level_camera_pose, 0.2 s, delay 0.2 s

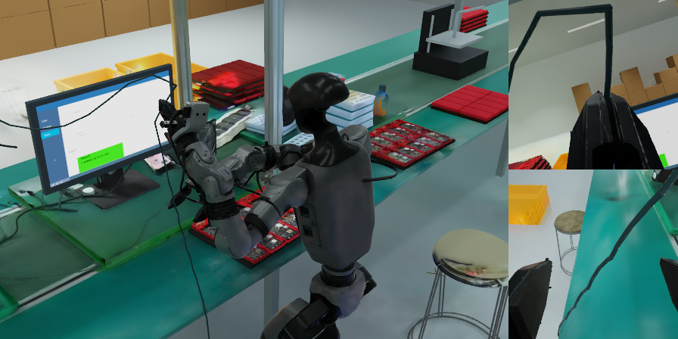R -164 723 1156, -63 28 -72, -75 0 66, 80. L -202 473 1209, -51 -53 68, 65 28 71, 3. Camera 958, 0 47 88, 100 0 0
R459681539437528428425500566080 L450618552449447568565528571003

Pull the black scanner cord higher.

R459680537437527427424500565080 L450615552451445567566527570000
